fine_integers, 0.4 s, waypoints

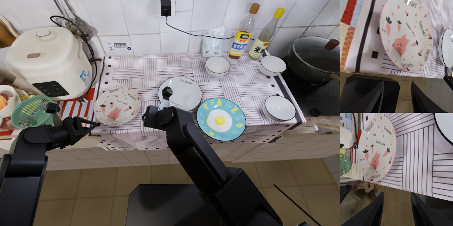R 472 105 81, 38 59 -72, 6 -79 -61, 40. L 439 312 82, 55 -43 -72, 21 -76 61, 40. Base. Camera 219 27 572, 49 0 -87, 0 -100 -1
47189,10513,8077,-24294,856,-5017,4033,43854,31164,8174,24214,5121,6555,4000,0,0,0

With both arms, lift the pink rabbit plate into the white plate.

47165,10549,8114,-24187,934,-4902,3957,43928,31152,8199,24264,5187,6587,3971,1780,789,0
